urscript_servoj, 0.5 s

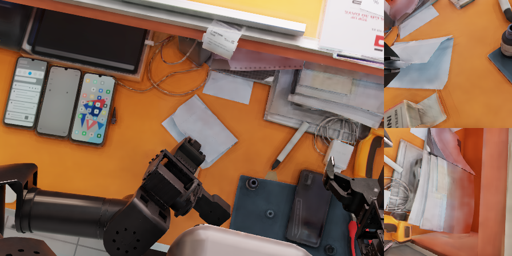R joints 27 -12 -11 -160 -30 80 -8, 355 -224 184, 79 13 -60, 15 -99 -1, 107. L joints -20 45 -82 -130 -88 53 -78, 324 102 67, 56 -3 -83, -69 53 -49, 9. Camera 151 53 1072, 20 5 -98, 24 -97 0
servoj([0.4779, -0.2126, -0.1904, -2.8006, -0.5183, 1.3889, -0.1470]) # right
rq_move(0) # right
servoj([-0.3438, 0.7832, -1.4380, -2.2618, -1.5437, 0.9299, -1.3568]) # left
rq_move(235) # left

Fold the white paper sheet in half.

servoj([-0.3334, 0.6289, -1.4089, -2.1580, -1.6876, 0.9850, -1.5441]) # left
rq_move(255) # left
